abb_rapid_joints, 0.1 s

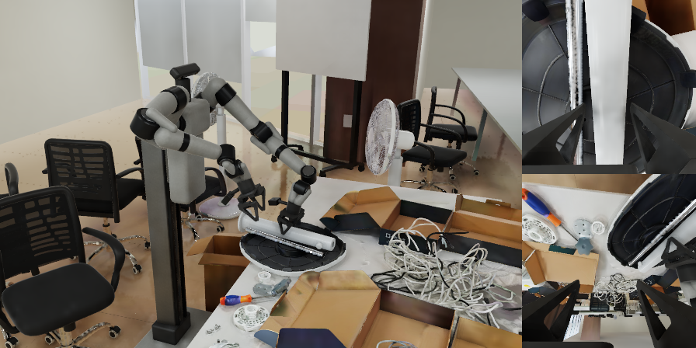R joints -57 78 -74 -128 -74 -28 -41, 377 -196 252, 42 4 -91, -9 100 0, 89. L joints -43 3 -47 -43 -75 -74 -58, 410 54 77, -24 7 -97, 21 98 2, 69. Camera 914 -1655 968, -32 88 -34, 94 34 0
T_ROB_R: MoveAbsJ [-57.4,77.6,-73.7,-127.7,-74.5,-28.1,-40.8], vmax, fine, tool0;
T_ROB_R: g_MoveTo 89.2;
T_ROB_L: MoveAbsJ [-42.6,2.6,-47.1,-42.9,-75.3,-74.3,-57.9], vmax, fine, tool0;
T_ROB_L: g_MoveTo 68.9;

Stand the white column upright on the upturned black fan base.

T_ROB_L: MoveAbsJ [-41.5,0.6,-44.9,-40.2,-81.0,-75.1,-54.0], vmax, fine, tool0;
T_ROB_L: g_MoveTo 68.8;
